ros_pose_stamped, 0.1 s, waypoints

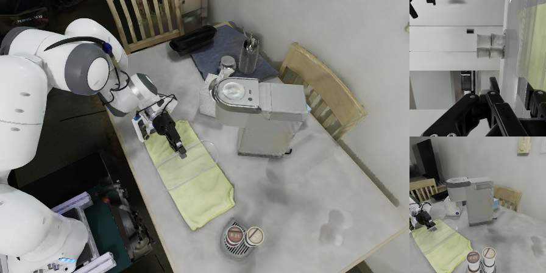R 440 61 87, 2 -100 0, -1 0 -100, 30. Camera 291 -336 888, 27 44 -86, 86 -51 0
pose: {position: {x: 0.4395, y: 0.0607, z: 0.0870}, orientation: {x: -0.009, y: 0.708, z: -0.706, w: 0.004}}
gripper: {position: 0.0304}

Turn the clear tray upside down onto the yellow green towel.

pose: {position: {x: 0.4420, y: 0.0679, z: 0.1011}, orientation: {x: -0.011, y: 0.760, z: -0.650, w: 0.009}}
gripper: {position: 0.0642}
